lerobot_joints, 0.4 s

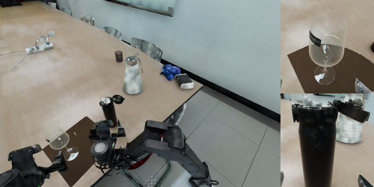R joints 44 124 64 59 79 1, 439 -116 134, 82 -57 -4, -57 -82 -1, 87. L joints -21 78 53 -1 -1 0, 400 150 203, 84 -32 -45, -35 -94 1, 87. Camera 43 -5 696, 57 -45 -69, -62 -78 0
{"right_j1.pos": 44.4, "right_j2.pos": 123.9, "right_j3.pos": 63.9, "right_j4.pos": 58.6, "right_j5.pos": 79.3, "right_j6.pos": 1.4, "right_grip.pos": 100, "left_j1.pos": -21.2, "left_j2.pos": 78.1, "left_j3.pos": 53.0, "left_j4.pos": -0.5, "left_j5.pos": -0.9, "left_j6.pos": -0.3, "left_grip.pos": 100}

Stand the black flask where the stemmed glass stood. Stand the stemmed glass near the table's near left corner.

{"right_j1.pos": 44.5, "right_j2.pos": 127.9, "right_j3.pos": 70.9, "right_j4.pos": 54.5, "right_j5.pos": 81.9, "right_j6.pos": 1.9, "right_grip.pos": 100, "left_j1.pos": -21.3, "left_j2.pos": 78.0, "left_j3.pos": 53.3, "left_j4.pos": -0.6, "left_j5.pos": -0.7, "left_j6.pos": 0.1, "left_grip.pos": 100}
